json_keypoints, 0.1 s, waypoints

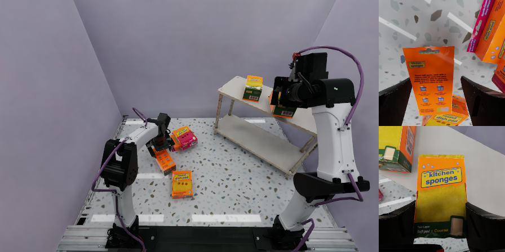R 389 -315 417, 80 -22 -56, -23 -97 4, 67. L 387 216 73, 25 15 -96, 53 -85 0, 87. Camera -120 45 809, 70 2 -72, 1 -100 -2
{"right": {"points": [293.4, -289.1, 484.6, 399.5, -272.9, 415.6, 379.2, -357.2, 419.2]}, "left": {"points": [357.3, 197.7, 188.2, 415.3, 171.0, 73.5, 358.5, 261.1, 73.2]}}

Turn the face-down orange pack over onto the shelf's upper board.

{"right": {"points": [315.2, -301.7, 482.9, 429.1, -301.2, 426.9, 400.0, -378.5, 427.9]}, "left": {"points": [356.5, 201.9, 176.2, 413.8, 177.3, 60.7, 355.9, 266.8, 62.0]}}
